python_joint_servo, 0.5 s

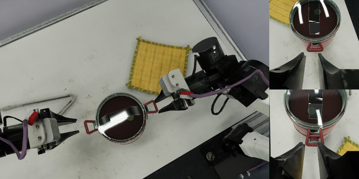R joints 13 66 55 -44 -57 -47, 221 -122 203, 12 89 -45, 99 -14 -3, 22. L joints -12 96 91 -81 67 87, 273 107 244, -16 -90 -41, -98 19 -4, 22. Camera 158 2 775, 23 -14 -96, -48 -88 1
right.servo_j([0.225, 1.160, 0.966, -0.766, -0.997, -0.823])
right.gripper.move(0.022)
left.servo_j([-0.202, 1.682, 1.590, -1.409, 1.161, 1.527])
left.gripper.move(0.022)

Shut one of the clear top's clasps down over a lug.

right.servo_j([0.238, 1.165, 0.973, -0.751, -0.938, -0.802])
right.gripper.move(0.021)
left.servo_j([-0.288, 1.647, 1.544, -1.272, 1.088, 1.322])
